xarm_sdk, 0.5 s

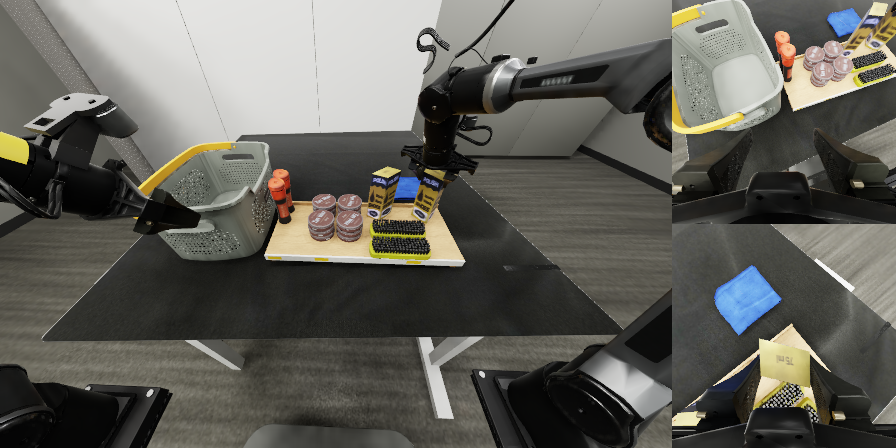R 422 -293 177, 34 -35 -87, -68 -73 3, 57. L 222 222 251, 55 -24 -80, -41 -91 0, 83. Camera -22 -24 439, 73 -2 -68, -4 -100 -1
right.set_servo_cartesian([421.9, -293.5, 176.7, 178.2, -29.0, -42.2])
right.set_gripper_position(455)
left.set_servo_cartesian([221.7, 222.2, 250.8, 179.9, -36.8, -24.1])
left.set_gripper_position(662)

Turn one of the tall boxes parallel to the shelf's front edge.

right.set_servo_cartesian([422.6, -295.5, 175.5, 178.6, -28.9, -26.5])
right.set_gripper_position(334)
left.set_servo_cartesian([221.8, 222.2, 251.0, 180.0, -36.8, -24.1])
left.set_gripper_position(670)
